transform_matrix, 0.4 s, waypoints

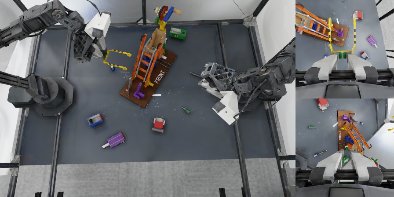R -81 -192 359, 26 54 -80, 38 71 60, 15. L 46 150 342, -19 -42 -89, -97 24 9, 18. Camera -319 -13 968, 30 1 -95, -2 -100 -1
right matrix: -0.890 0.378 0.256 -0.081 0.456 0.707 0.541 -0.192 0.024 0.598 -0.801 0.359; gripper: 0.015
left matrix: -0.177 -0.966 -0.187 0.046 -0.875 0.241 -0.419 0.150 0.450 0.090 -0.888 0.342; gripper: 0.018

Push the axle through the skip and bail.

right matrix: -0.775 0.627 0.080 -0.099 0.570 0.638 0.518 -0.234 0.274 0.447 -0.851 0.344; gripper: 0.014
left matrix: 0.072 -0.997 -0.001 0.058 -0.896 -0.064 -0.440 0.218 0.439 0.032 -0.898 0.322; gripper: 0.000
